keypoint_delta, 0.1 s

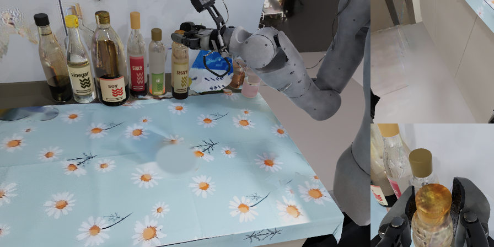R 0 336 779, -85 14 51, 52 1 85, 35. L 281 367 8, -95 25 17, 17 -2 98, 121. Camera 546, 4 65 76, 100 -6 0

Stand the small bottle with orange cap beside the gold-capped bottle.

R495505528519504532482503472
